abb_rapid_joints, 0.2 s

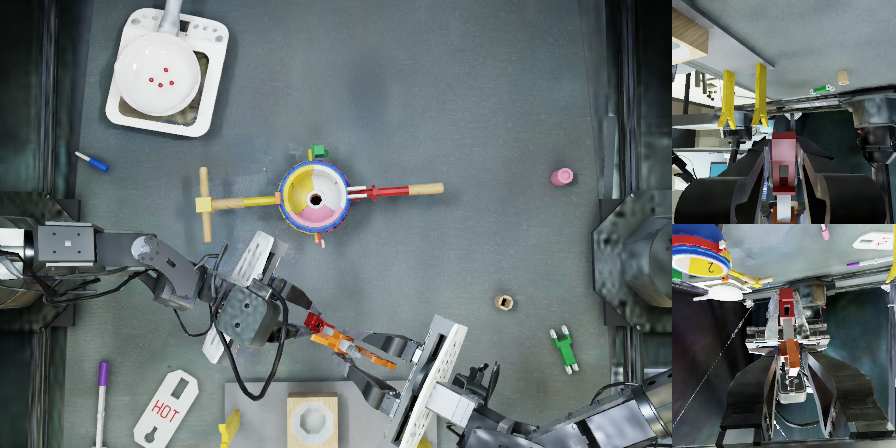R joints 31 0 24 -72 50 -81, -92 -7 218, 37 79 -49, -91 42 -1, 19. L joints 1 -7 43 78 -23 -63, -71 36 153, -36 -79 -50, 91 -42 1, 17. Camera 0 7 849, 7 0 -100, 0 -100 0
T_ROB_R: MoveAbsJ [30.9,-0.3,24.1,-72.4,50.3,-80.9], vmax, fine, tool0;
T_ROB_R: g_MoveTo 18.7;
T_ROB_L: MoveAbsJ [1.4,-6.7,43.1,78.3,-22.8,-63.3], vmax, fine, tool0;
T_ROB_L: g_MoveTo 16.6;

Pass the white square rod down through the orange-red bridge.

T_ROB_R: MoveAbsJ [30.0,1.2,24.4,-73.8,49.1,-79.3], vmax, fine, tool0;
T_ROB_R: g_MoveTo 15.0;
T_ROB_L: g_MoveTo 2.1;
